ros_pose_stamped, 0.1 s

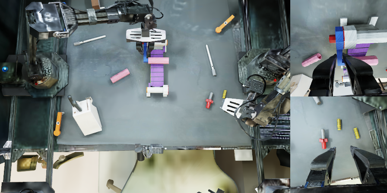R -158 -308 90, 33 3 -94, -31 -94 -14, 33. L 77 32 72, -25 1 -97, -3 -100 0, 11. Camera -291 28 1039, 18 1 -98, -1 -100 -1
right_pose: {position: {x: -0.1580, y: -0.3078, z: 0.0900}, orientation: {x: -0.971, y: 0.167, z: -0.163, w: 0.042}}
right_gripper: {position: 0.0333}
left_pose: {position: {x: 0.0767, y: 0.0322, z: 0.0716}, orientation: {x: -0.992, y: 0.014, z: 0.127, w: 0.002}}
left_gripper: {position: 0.0114}

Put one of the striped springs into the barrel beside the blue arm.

right_pose: {position: {x: -0.1725, y: -0.3278, z: 0.0826}, orientation: {x: -0.972, y: 0.108, z: -0.208, w: 0.025}}
right_gripper: {position: 0.0331}
left_pose: {position: {x: 0.0767, y: 0.0322, z: 0.0716}, orientation: {x: -0.992, y: 0.014, z: 0.128, w: 0.002}}
left_gripper: {position: 0.0000}
